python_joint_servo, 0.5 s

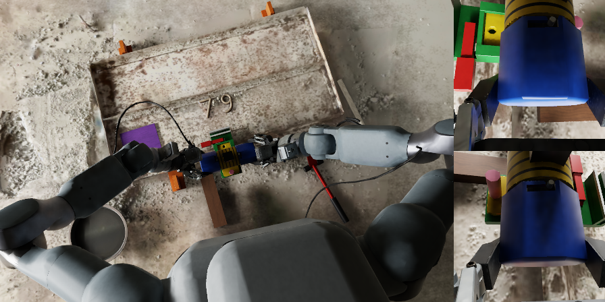R joints -15 37 -76 95 17 1 -11, 315 -71 118, 16 65 -74, 97 5 26, 69. L joints 13 -39 72 -88 -39 6 32, 304 74 119, -9 -65 -75, -98 -6 18, 69. Camera 140 43 1331, 16 -3 -99, -21 -98 0
right.servo_j([-0.269, 0.640, -1.325, 1.662, 0.298, 0.019, -0.189])
right.gripper.move(0.069)
left.servo_j([0.221, -0.681, 1.255, -1.532, -0.677, 0.106, 0.563])
left.gripper.move(0.069)

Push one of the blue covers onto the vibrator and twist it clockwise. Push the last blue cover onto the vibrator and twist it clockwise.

right.servo_j([-0.270, 0.649, -1.323, 1.666, 0.302, 0.008, -0.185])
right.gripper.move(0.028)
left.servo_j([0.245, -0.687, 1.217, -1.534, -0.662, 0.128, 0.568])
left.gripper.move(0.029)
